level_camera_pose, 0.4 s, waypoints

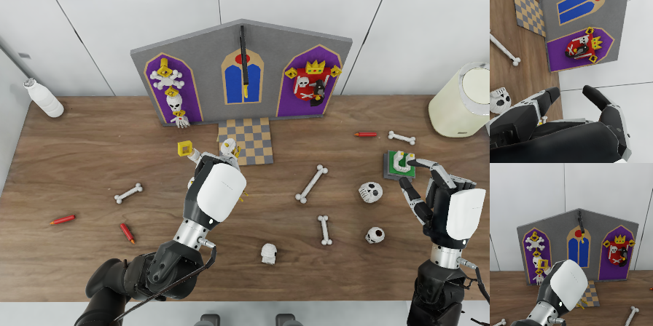R 321 601 249, -42 37 83, 11 -89 45, 30, tips -9 129 178, -6 180 173, -12 129 110, -34 125 105, -51 127 109. L -77 619 273, -37 63 68, 82 -12 56, 21, tips 52 135 169, 48 178 163, 41 131 105, 62 128 97, 78 128 96. Camera 849, 0 91 41, 100 0 0
R580650312458537583511411545030t500500500i500500500m500500500r500500500l500500500 L481655318463563568582488556021t500500500i500500500m500500500r500500500l500500500

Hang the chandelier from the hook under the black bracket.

R580650312458537583511411545037 L500658322474543587597508525000
